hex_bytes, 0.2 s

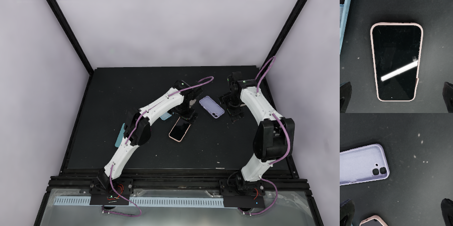R 271 815 497, -2 99 16, 40 16 -90, 93. L 42 851 478, 1 100 0, 87 -1 -50, 93. Camera 940, -3 86 52, 100 3 0

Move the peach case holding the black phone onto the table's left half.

80080080080080080000E7FB8087FF8067FA7FE000
